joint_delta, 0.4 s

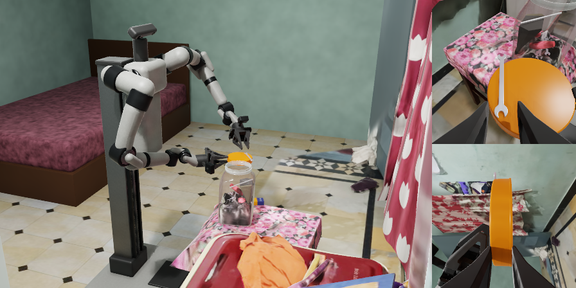R joints 13 25 -69 -102 91 -37 -18, 308 144 187, 85 53 -1, -2 0 -100, 19. L joints -25 83 -64 -105 44 -24 -24, 370 228 224, 50 -72 -49, -81 -58 1, 28. Camera 929 -1646 950, -33 88 -34, 94 35 0

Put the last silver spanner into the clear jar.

R500500500500500500500486 L506488507509507502492502
